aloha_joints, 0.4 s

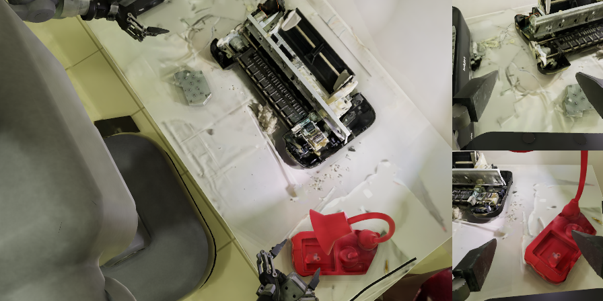R joints -119 48 38 113 31 1 -4, 298 -304 174, 77 27 -58, 34 -94 1, 88. L joints 117 -55 -45 -115 -27 4 11, 298 337 185, 79 -21 -58, -26 -96 -2, 88. Camera 168 -204 1103, 10 19 -98, 87 -49 0
[2.040, -0.954, -0.784, -2.001, -0.465, 0.069, 0.193, 1.00, -2.072, 0.837, 0.666, 1.976, 0.536, 0.011, -0.070, 1.00]

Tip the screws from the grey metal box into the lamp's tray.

[2.040, -0.954, -0.784, -2.001, -0.465, 0.069, 0.193, 1.00, -1.886, 0.824, 0.392, 1.909, 0.341, 0.028, -0.143, 1.00]
